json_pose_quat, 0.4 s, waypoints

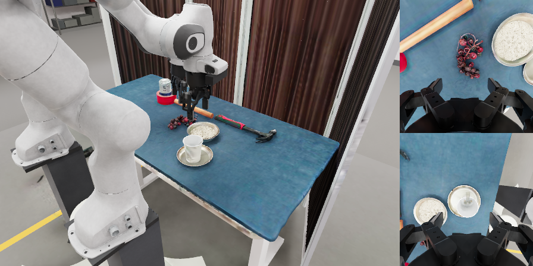R 335 -229 206, 0 -1 -100, -98 -21 0, 85. L 463 23 131, -11 6 -99, -42 -91 0, 85. Camera -219 -770 640, 60 58 -55, 69 -72 0
{"right": {"position": [0.335, -0.229, 0.206], "rotation": [0.004, 0.779, -0.627, 0.001], "gripper": 0.085}, "left": {"position": [0.463, 0.023, 0.131], "rotation": [0.015, -0.975, 0.215, 0.061], "gripper": 0.085}}

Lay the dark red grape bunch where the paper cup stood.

{"done": true}
